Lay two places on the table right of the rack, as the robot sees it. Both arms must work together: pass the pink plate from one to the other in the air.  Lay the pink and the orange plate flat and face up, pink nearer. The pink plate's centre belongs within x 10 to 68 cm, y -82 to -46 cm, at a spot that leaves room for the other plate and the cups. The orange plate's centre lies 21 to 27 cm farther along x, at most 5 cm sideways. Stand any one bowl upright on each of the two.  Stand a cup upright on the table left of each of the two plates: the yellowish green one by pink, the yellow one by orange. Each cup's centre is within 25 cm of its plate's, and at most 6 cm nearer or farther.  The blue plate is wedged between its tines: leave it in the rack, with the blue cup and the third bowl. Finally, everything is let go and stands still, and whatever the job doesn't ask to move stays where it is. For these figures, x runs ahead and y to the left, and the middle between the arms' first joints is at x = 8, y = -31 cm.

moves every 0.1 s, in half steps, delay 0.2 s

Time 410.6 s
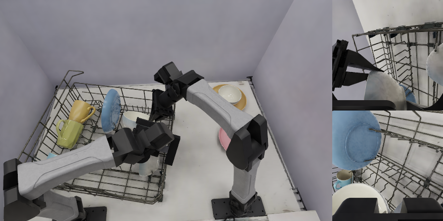C554 R483661352438578504578561512006 L476653342510569572474572435061

R500496500 L502500502
R498492500 L502500500
R498492500
R496492498
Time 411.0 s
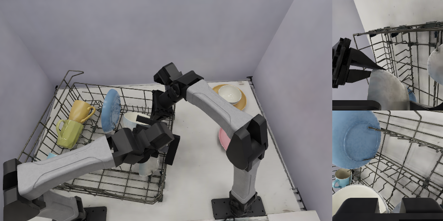C554 R484662351438579503578561514005 L476652343510568573475572436075

R496492500
R496492500
R498492500 L501492490
R496492500 L499484480
R498494500 L494466466498498500500
R500494502 L488448457498496498500
R500496504 L473428473497488486500
R500496504 L456422492493480480500
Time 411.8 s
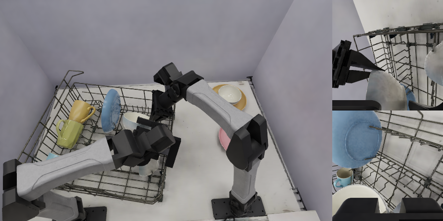C554 R483662351437578502577562513005 L477649339510568573475573436075

R523494517506510496496 L439426509489472473500
R546492531510516495496 L433432520488470469500
R547492529510516495496 L449462511487480477500
R570488532512522493496 L458478506485484481500
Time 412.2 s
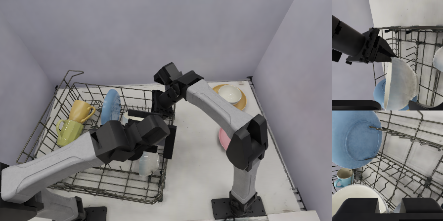C554 R484662352437578503577562512005 L471635341511565575494576435075

R583488529513526489496 L464488504485488483500
R595488527513528487496 L463484510485486479500
R575492524511524487496 L470486506487488483500
R579494512509524484496 L470486504487488481500
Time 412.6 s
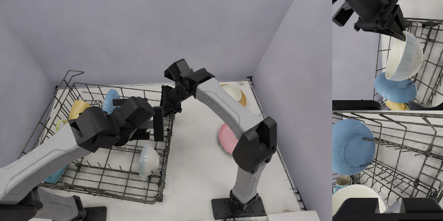C554 R494659357440579513580560506005 L463631345510566574509574433075

R584496503505526482496 L468488506487488479500
R600494495503530478496 L459488512487484475500
R584494497501524482496 L468490506489488481500
R587494493501526480496 L472492504491490479500
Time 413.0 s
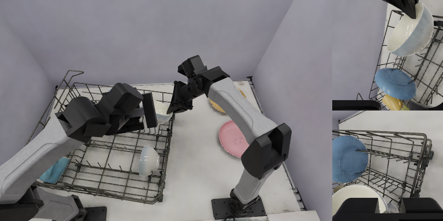C554 R504656359445580523582557499005 L457628348509567574522571433075

R589498483499526478496 L472496506491490477500
R601500475497528476496 L463496512489486475500
R587502479497524480496 L473494511491488477500
R589504479499524478496 L479496511493490478500
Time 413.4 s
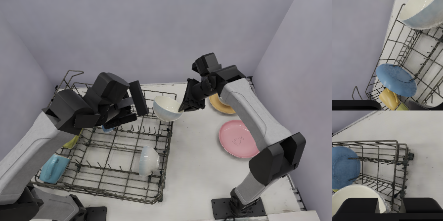C554 R516652359453583530585552490005 L450627351508568573534567434075

R591512477499526478496 L479502513493488476500
R604516472497528474496 L471506520493484474500
R585514477497524478496 L479504517495488478500
R585518481501524478496 L483508517495490476500
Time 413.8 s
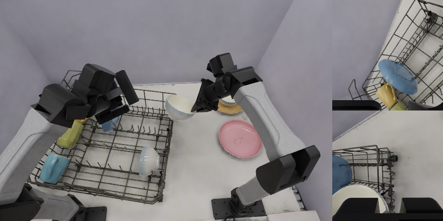C554 R528651356463585536586546480005 L444627355507569572547562437075

R589526483501524476496 L483514519495488474500
R605534484501528474496 L475520525494484472500
R587526491503522478496 L481518519493488478500
R585530493507518476496 L487524521493490476500
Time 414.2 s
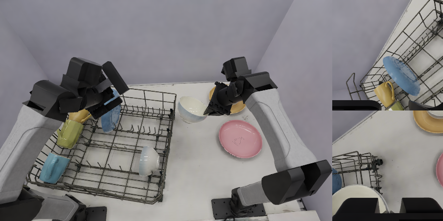C554 R539651354474587541586541469005 L438628358506568573559556442075

R586538497509518476496 L487532525493490476500
R598544499511522475496 L478542531492486471500
R582534506511518477496 L485532523493488478500
R579534512513516477496 L491532524495490476500
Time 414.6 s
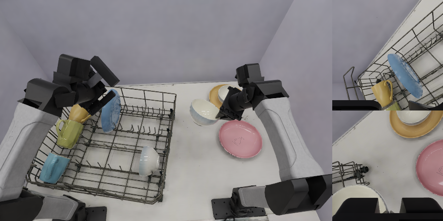C554 R551656351484588544584535459005 L432631362506569572569549447075

R581538516515516475496 L490538528495488474500
R593548513517518475496 L484550531492486471500
R580538510513516477496 L485540525493488476500
R577538512515514475496 L490542528495490476500
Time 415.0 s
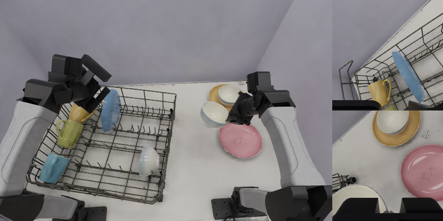C554 R562661351495587548582531452005 L427636365505570571578541453075

R579540514517514475496 L492552530493490474500
R590550509517518473496 L484564531490486471500
R580538506513516475496 L489550525491488475500
R578536506516514473496 L495554526491490473500
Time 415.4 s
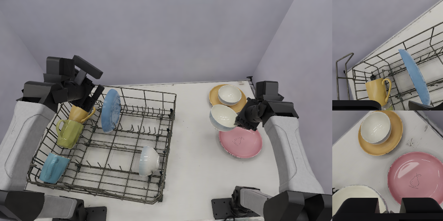C554 R572668351505585552579528446005 L422642368506570571586533460075

R580538506517514473496 L497562524492490471500
R592550499518518471496 L489572525492486470500
R576540500511516475496 L493560522491488475500
R574536500512514473496 L495566522492488471500
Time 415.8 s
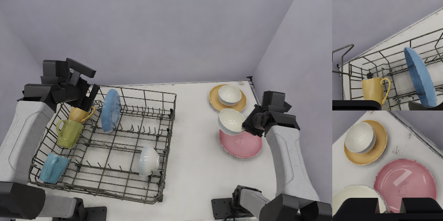C554 R581675349516582556576526441005 L418650371507571570592523467075

R572530502514514473496 L497568522492486470500
R574534494514514473496 L491576518490484467500
R565528491509514474496 L495572514490486469500
R552520497509510476496 L503560512491490473500
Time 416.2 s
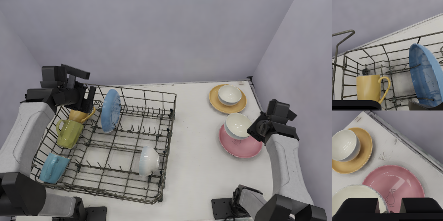C554 R589681348525578557574523436005 L414659373508573568596512476075

R542510500509508478496 L507548510495492476500
R540508500507506480496 L507540510495494480500
R536508498505506482496 L506536508495496482500
R532508498503506484496 L508528506495498486500
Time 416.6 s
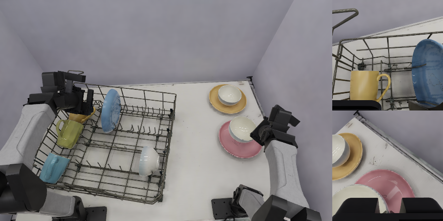C554 R593684347530575558573521435005 L413666373511574567598503482075

R526508495503506486496 L508528504495498486500
R522506495501506488496 L508532502493498486500
R522504495501506488496 L504538500491498485500
R522506495501504488496 L504540500491498485500
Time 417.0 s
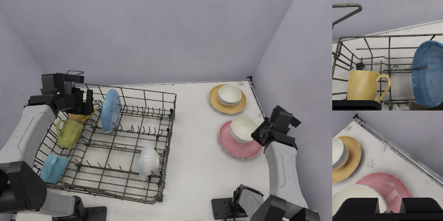C554 R595684347532574559573521435005 L413668374512573568599499484075

R522506495501504488496 L506534500491498487500
R518504495501504490496 L508526500493500490500
R512502499500502494496 L508520500494500492500
R506498500 L508518500494502492500
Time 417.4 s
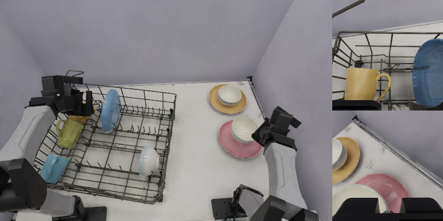C554 R596685347535573559573519434005 L412670374512573567599496486075

L508520498492502492500
L508520498492502494500
L506518498494502494500
L502510496
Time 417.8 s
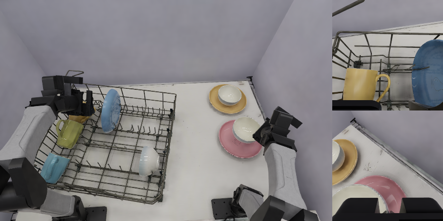C554 R597685347536572559573518434005 L413671375514574566599494486075

L502504496
hold
hold
hold
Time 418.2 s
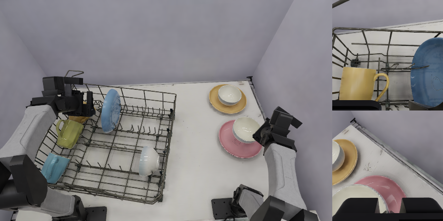C554 R597685347536572559573518434005 L413672374516574565599492485075

R500514500 L502510504498500502460
R500526500 L503516512498500502460
R500542502 L505528522498500502467
R500550506 L504532532500500502489
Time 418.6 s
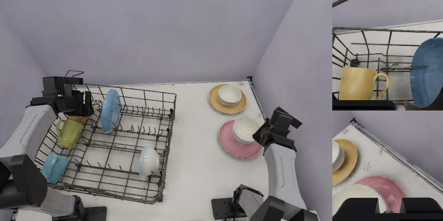C554 R597687346536572559573518434005 L413673374516575565599492486039

R501542510 L504528534502500502508
R503532512 L506522532
R503520514 L506516532506500502500
R503518516 L508516532508500504500
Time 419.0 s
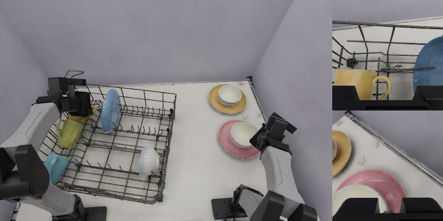C554 R596694345536574557573517433005 L414679378516577562599490486029

R501512514 L506516530506500504500
R501508510 L506516528506500504500
R499504510 L503514526
R500502508 L501506520504498504500
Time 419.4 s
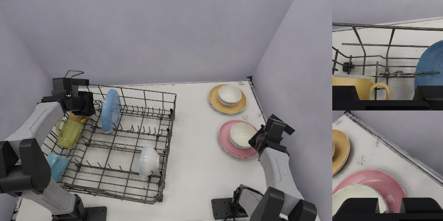C554 R597696346536572559573518434005 L415683381517576563598490485029

R500504506 L501506518504498504500
R498506504 L501506518
R498504504 L503508520504498504500
R498502502 L503508520504498504500
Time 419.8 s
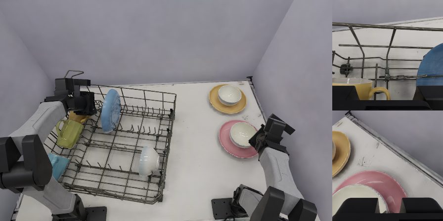C554 R597696347536572559573518434005 L415685383517576563598490485029

L501502518504498504500
L501498514506500504500
L499494512506500504500
L499494512506500504500
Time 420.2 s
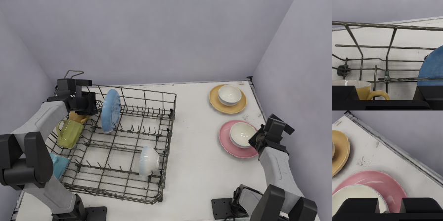C554 R597697347536572559573518434005 L416686384517576563598490485029

L499496510504498506500
L498496508504498506500
L500496506
L498496504
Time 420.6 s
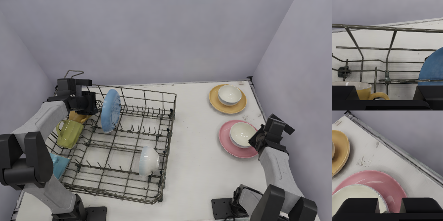C554 R597697347536572559573518434005 L416686385517575564598491485029

L498498504
hold
hold
hold
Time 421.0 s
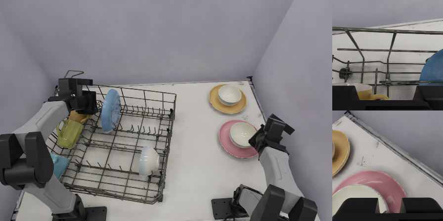C554 R597697347536572559573518434005 L415686385515575565599492486029

hold
R500500502500500500532 L502498500500502498471
R500500500500500500532 L500498500500502498471
R500500500498500500527 L500498500500500500485
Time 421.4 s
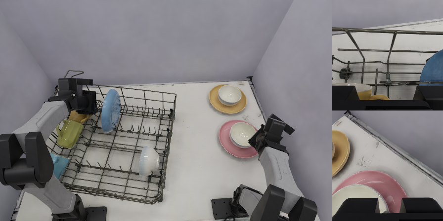C554 R597697347536572559572518433009 L415686385515575565599492486015

R498504496496500500506 L498498500500500500492
R498506494 L498498500500500500492
R498504494 L498498500500500500492
R500504494
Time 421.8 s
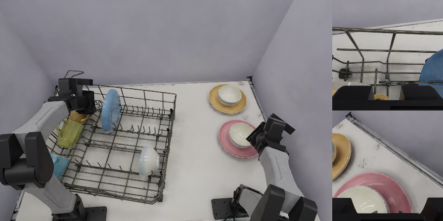C554 R597696348537571560572519434037 L416686385516575565599492486008

R500504494
R498504494
R498502494
R498502496
hold
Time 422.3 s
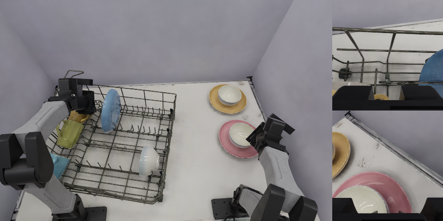C554 R597697347537572559572518433037 L416686385516575565599492486008

hold
hold
hold
hold
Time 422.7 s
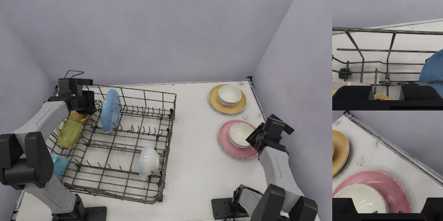C554 R597697347537572558572518433037 L416686385516575565599492485008

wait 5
R498486498500500500514 L502492500
R496476494500500500514 L504486502
R493460488502500500508 L506476504
R491450481 L508466506
R483450485500496502500 L516452509
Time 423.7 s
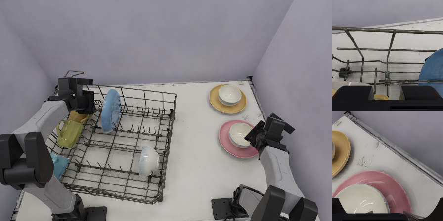C554 R597694347537572559572518433051 L416685385516576563599492486008

R476454491496492506500 L521442511
R458448506495480512500 L528426510
R441440519495472516500 L532416508506500500493
R422434532497462522500 L534410502506500498493
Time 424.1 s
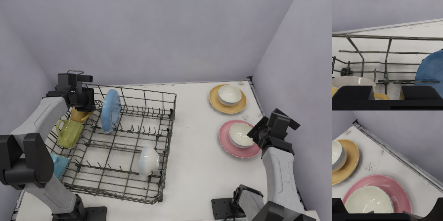C554 R595683347536570562574519436050 L418679385515577562599492485008

R412436539497454526500 L532408498508500498493
R406450541492450528500 L531400486508504498493
R402458541492448528500 L533392476510508501493
R406470535491452526500 L536384470514512501493
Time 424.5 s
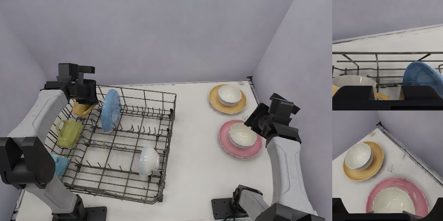C554 R585669356517570569583527452050 L423668385518576562598491483008

R414478529491458524500 L538382464516514501493
R422482526493462522500 L536382460518516501493
R426484526493464520500 L546390464524516503493
R426486526495464520500 L558398471530516506493
